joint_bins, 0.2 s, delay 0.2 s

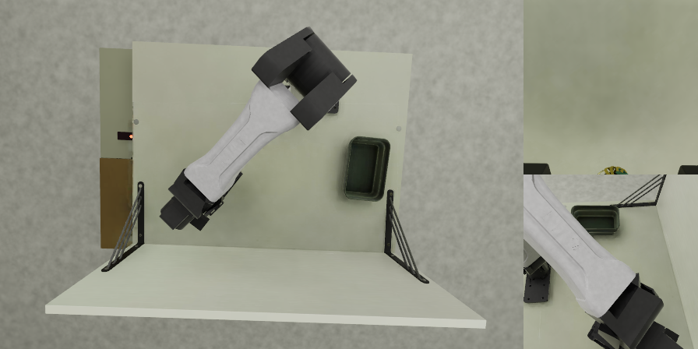R joints -44 99 71 -61 0 -8, 184 -187 69, 0 0 -100, -59 -81 0, 30. Camera 154 -112 717, 8 1 -100, -4 100 1

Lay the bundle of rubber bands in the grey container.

141 123 123 127 128 135 82
